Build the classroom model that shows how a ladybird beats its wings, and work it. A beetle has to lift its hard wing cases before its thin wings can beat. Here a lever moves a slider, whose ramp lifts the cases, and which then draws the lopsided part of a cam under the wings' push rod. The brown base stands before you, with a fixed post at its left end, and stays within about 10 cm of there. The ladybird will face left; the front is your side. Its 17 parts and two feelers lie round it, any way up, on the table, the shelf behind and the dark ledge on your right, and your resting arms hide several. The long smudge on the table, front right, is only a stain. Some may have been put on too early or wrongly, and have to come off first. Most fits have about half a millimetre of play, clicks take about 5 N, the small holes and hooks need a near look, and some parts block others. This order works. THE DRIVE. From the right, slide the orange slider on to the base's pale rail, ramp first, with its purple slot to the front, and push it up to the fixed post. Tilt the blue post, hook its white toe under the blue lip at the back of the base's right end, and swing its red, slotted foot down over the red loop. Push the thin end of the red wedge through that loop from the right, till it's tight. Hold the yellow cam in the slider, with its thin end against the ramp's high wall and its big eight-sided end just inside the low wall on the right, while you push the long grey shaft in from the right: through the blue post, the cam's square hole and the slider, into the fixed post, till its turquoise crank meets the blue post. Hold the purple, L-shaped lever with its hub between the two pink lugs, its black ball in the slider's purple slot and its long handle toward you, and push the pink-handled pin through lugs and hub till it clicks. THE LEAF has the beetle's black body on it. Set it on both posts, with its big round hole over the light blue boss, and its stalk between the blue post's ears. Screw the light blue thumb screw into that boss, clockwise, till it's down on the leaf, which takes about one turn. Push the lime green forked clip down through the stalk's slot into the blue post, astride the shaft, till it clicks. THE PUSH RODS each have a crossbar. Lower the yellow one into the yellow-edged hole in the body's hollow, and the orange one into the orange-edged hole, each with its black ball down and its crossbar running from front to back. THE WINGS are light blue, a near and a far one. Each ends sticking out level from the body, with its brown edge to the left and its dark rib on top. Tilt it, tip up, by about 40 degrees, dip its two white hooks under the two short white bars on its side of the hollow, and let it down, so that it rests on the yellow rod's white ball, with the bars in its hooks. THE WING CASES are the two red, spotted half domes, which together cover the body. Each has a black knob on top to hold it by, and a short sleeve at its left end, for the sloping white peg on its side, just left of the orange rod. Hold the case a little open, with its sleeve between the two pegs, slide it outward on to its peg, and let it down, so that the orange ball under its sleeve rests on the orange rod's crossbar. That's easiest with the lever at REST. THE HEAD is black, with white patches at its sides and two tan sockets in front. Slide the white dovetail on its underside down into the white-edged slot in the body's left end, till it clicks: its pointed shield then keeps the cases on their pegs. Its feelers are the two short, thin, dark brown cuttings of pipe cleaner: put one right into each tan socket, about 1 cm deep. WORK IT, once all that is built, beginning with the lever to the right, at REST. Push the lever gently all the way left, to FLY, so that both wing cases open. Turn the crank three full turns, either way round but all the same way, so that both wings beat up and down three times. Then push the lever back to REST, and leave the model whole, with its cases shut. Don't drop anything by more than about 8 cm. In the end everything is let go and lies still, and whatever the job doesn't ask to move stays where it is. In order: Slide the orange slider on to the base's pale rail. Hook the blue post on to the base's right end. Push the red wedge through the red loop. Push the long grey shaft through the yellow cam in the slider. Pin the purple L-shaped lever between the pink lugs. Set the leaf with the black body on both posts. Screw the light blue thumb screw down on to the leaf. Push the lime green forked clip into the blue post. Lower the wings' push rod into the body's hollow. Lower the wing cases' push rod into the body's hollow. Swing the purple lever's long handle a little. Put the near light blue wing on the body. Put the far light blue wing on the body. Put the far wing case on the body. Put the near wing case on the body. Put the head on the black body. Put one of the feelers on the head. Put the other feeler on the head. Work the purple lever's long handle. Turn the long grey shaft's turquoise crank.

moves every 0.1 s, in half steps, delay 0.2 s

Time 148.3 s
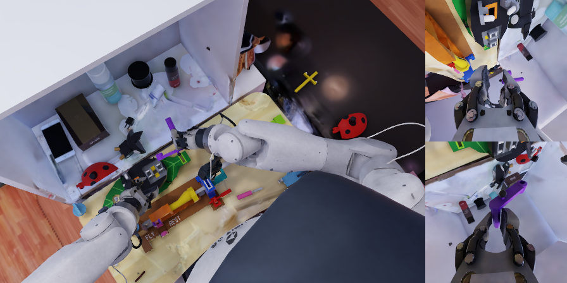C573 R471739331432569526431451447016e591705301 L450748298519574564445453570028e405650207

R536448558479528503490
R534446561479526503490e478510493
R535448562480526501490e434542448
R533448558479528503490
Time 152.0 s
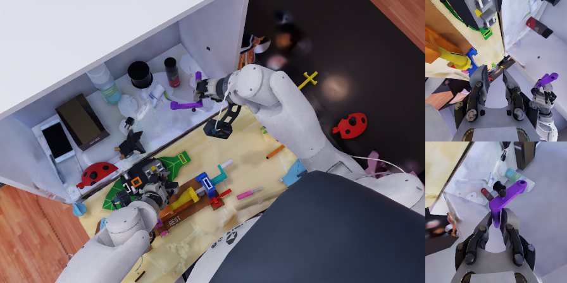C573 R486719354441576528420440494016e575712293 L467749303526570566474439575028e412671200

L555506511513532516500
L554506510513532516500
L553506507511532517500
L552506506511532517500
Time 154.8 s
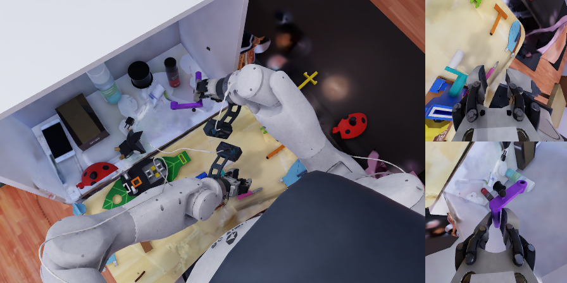C573 R486719354441576528420440494016e575712293 L523763303557574535580457458040e436663249

L506518487512534518500
L503518488512532518500
L502520487512532518500
L498522484512532518500
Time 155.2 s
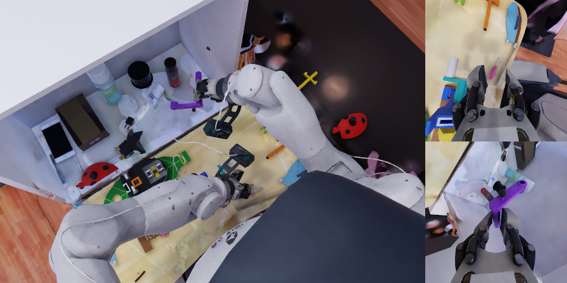C573 R486719354441576528420440494016e575712293 L525766301555578528572472437040e442660254

L496522485512532518500
L493522486511532517500
L490520486512534518500
L484524484513532516500e508502503
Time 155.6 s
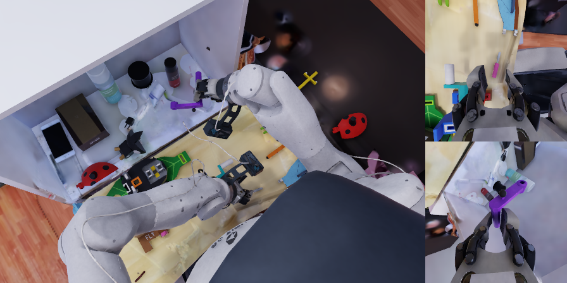C573 R486719354441576528420440494016e575712293 L525770298552582523558486420040e447658257

L482524481510526514500e499508497
L485522483505516511500
L497520491501510506500
L503518495
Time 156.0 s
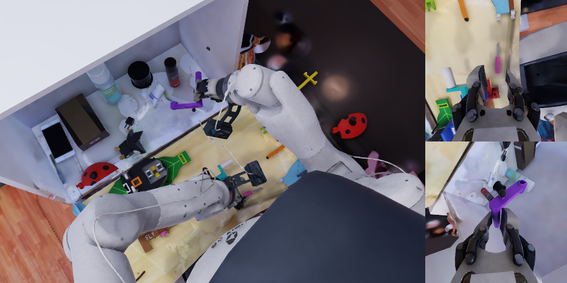C573 R486719354441576528420440494016e575712293 L522775295547586521542499409040e449658258

L506516499e499524490
L506516499e496526488
L507514500500500500500
L506514499
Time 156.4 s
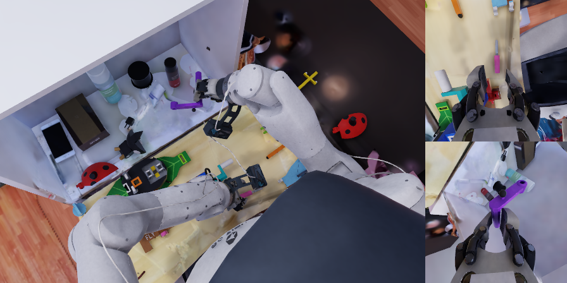C573 R486719354441576528420440494016e575712293 L522778295546587519538500408040e450661258

L507512497
L504508498
L501504498e494510494
Le493508493
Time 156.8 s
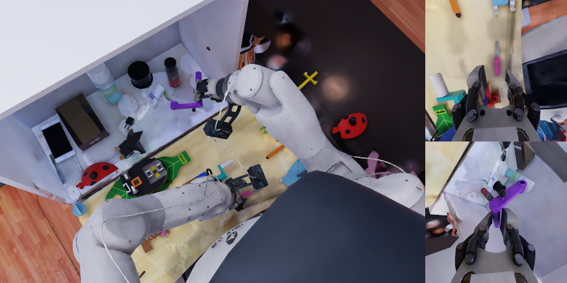C573 R486719354441576528420440494016e575712293 L523780295546586520539500408040e451664257

hold
hold
hold
hold
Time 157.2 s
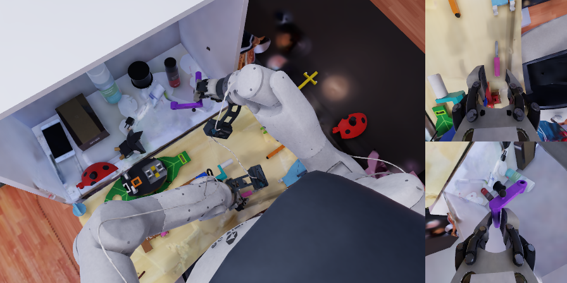C573 R486719354441576528420440494016e575712293 L523781295546586520538500408040e451665256

L504514501
L511526502499500502500
L510522499
L510520499
L508520503e507530486
L512518501e506532484
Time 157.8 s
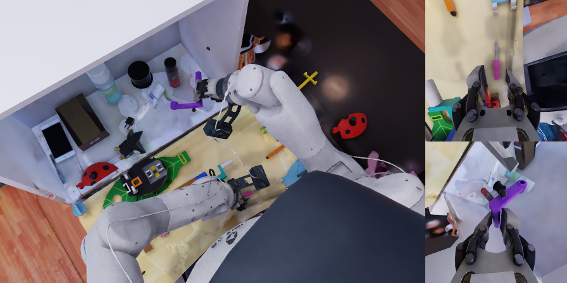C573 R486719354441576528420440494016e575712293 L525784296546587519539500408040e453668256

L511514502
L508510503
L508510503
L511510502
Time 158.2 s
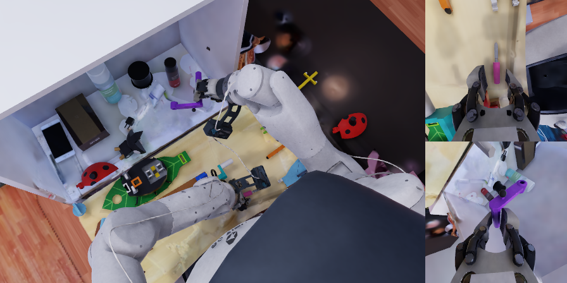C573 R486719354441576528420440494016e575712293 L526788296545587519539500408040e455673254

L509512501e506522487
L506508499e501518488
hold
L500500500498500499460
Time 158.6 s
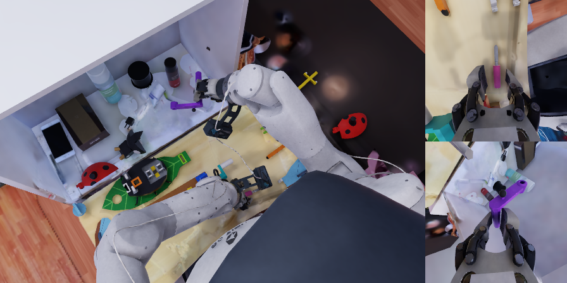C573 R486719354441576528420440494016e575712293 L527790296545587519538500407040e456675253

L500500500500500500460
L502500501500500500472
L503500499500500500486
L501500498500500500486
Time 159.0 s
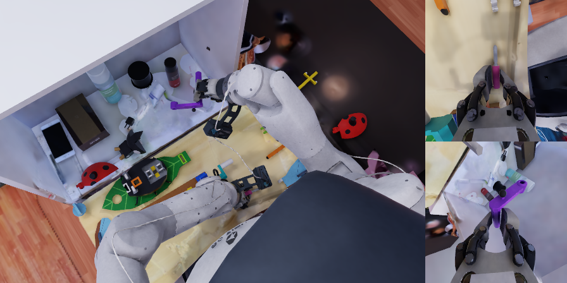C573 R486719354441576528420440494016e575712293 L527790296546587519538500408015e456676252

L500500500500500500486
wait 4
L500482500
L500466500
L498442503498498496490
L496428502494494494490
L497444505496496495490
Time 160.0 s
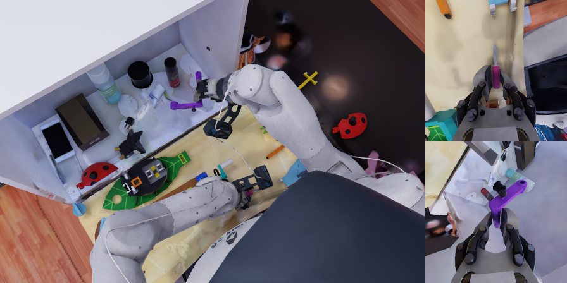C573 R486719354441576528420440494016e575712293 L528786296546587518538499408015e454673253

L496448499492490487490e457486488
L491444492486482478490e443490477
L483440489482478473490
L483440486482478473490
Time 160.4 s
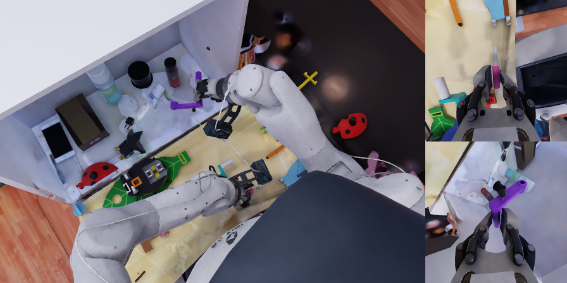C573 R486719354441576528420440494016e575712293 L527774295551585516544490411015e445668252

L474444485483476474490
L472448481485478476490
L468452476484476477490
L465454474485476476490
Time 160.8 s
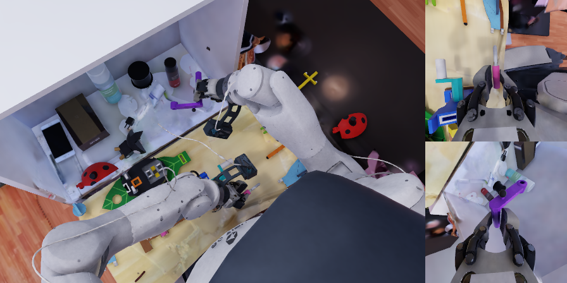C573 R486719354441576528420440494016e575712293 L523763292564576515554470422015e433666245

R511490483505492503490 L462458470485476476490
R522480467512486508490 L459464468484474477490
R536472454517482511490e539518445 L460470463486474478490
R540468447518478512490e548516439 L457474464487474479490
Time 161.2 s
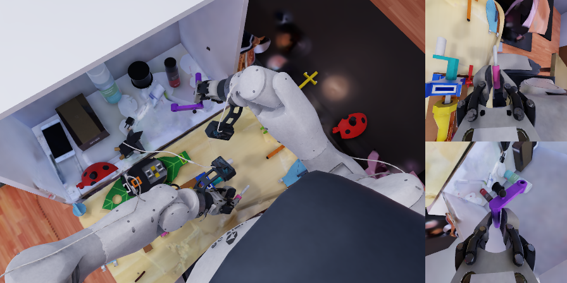C573 R487717352439574527421439490016e577712291 L515754286573566519560452436015e422664234

R528478461513484509490 L472484474493482486490
R529478467514486507490 L470488473493482486490
R534470456518480512490 L464486464489478483490
R531478465513486509490 L467494471491484489490
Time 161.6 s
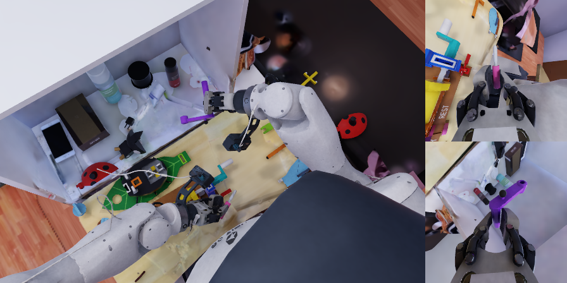C573 R493712343430567526429435473016e584715281 L508749281577558527562440450015e414663222

R529484471510490507490e559488480 L467494466490482486490
R526476465512486508490e567484480 L455492463489472481490
R507488468518484505490 L443502452488468482490
R475496476520482506490 L445504449488468482490
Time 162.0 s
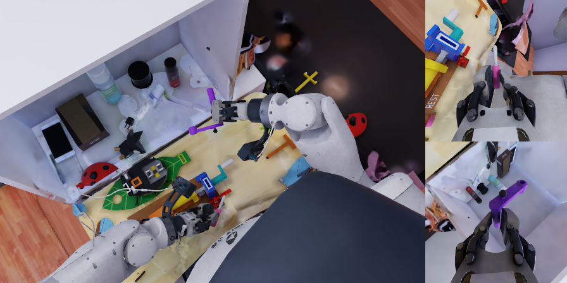C573 R498707335422559523438433459016e593714274 L500747275578551535562430463015e410662211

R463502476522476507490 L447510450488468482490
R468504476524474507490e519494501 L446516452488466485490
R471508476524474507490e523492501 L445524453488466485490
R472512474526472505490 L447530453488466485490
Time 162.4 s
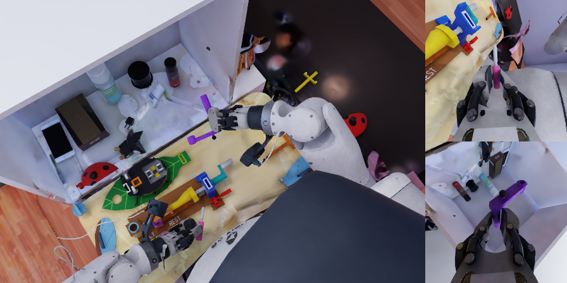C573 R494705331416551520448439440016e597713272 L488748267575545549559421483015e407661197

R471512471526472505490 L448540456491464489490
R472512469524474507490 L451546455489464491490
R485510480515484503490 L472532469492480494490
R486514478515484503490 L476538474493480496490
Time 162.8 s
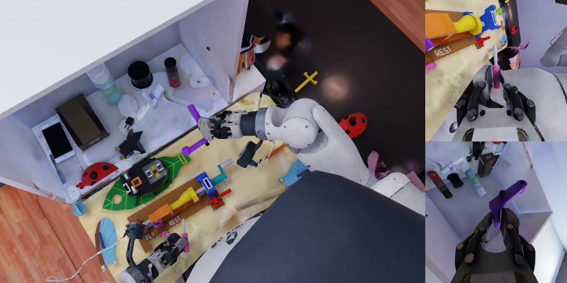C573 R488706325411543512465450421016e601712272 L478753259564541564552415502015e408662187

R477510473523478506490 L468548479494470494490
R486512478515484503490 L480542477493478496490
R486510481512486503490 L488542482495482497490
R485510480517484504490 L485546490497478498490
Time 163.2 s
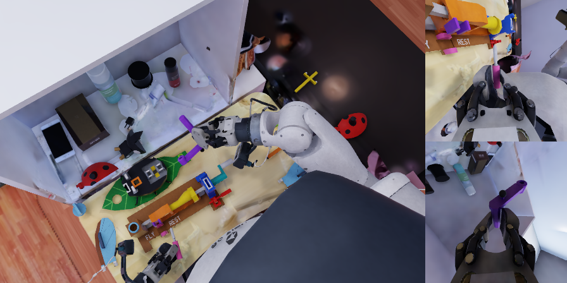C573 R484708321408539505478460411016e602711273 L471762255554542573548413515015e410666184

R484512477515484503490 L488552485496478499490
R490506486509490504490 L495532489498486499490
R492504487508492503490 L499526494498494499490
R493506488509490501490 L496526499498496499490
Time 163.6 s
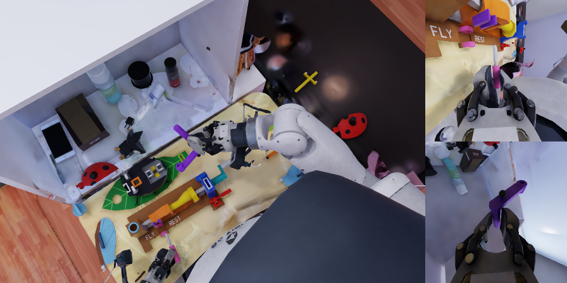C573 R481709317407536500488468406016e603711274 L468770252544543579544413523015e413671184

R493506488509490501490 L497524501
R494506491508494503490 L498520499500496500490
R494504491506494502490 L497518501
R496506492504494501490 L500516500500496500490
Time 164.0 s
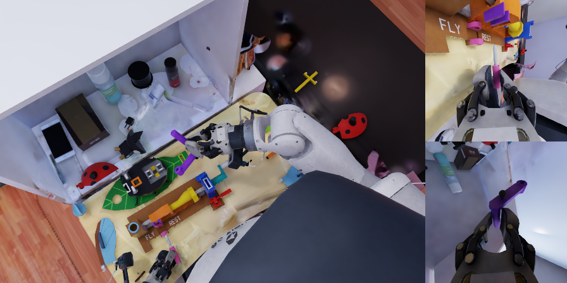C573 R480710315406535496494474404016e603710275 L468775252542543580543413525015e415675185

R497504493504494501490 L499514502
R496504492504496501490 L500514500
R496502495504496501490 L497512501500498500490
R498500496 L499508502
